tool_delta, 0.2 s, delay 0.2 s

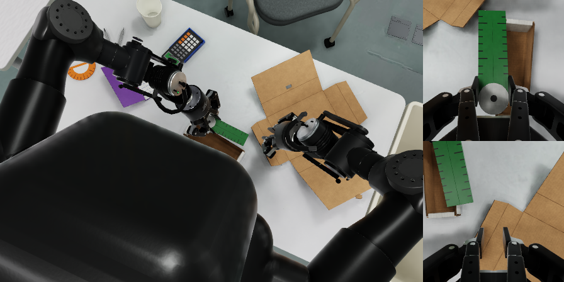R 165 946 175, -24 95 20, 59 -2 81, 28. L 7 955 208, 38 90 -20, -45 0 -89, 38. Camera 1047, 0 99 16, 100 0 0

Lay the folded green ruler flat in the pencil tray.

R430568494476507562515 L486536520496486509482
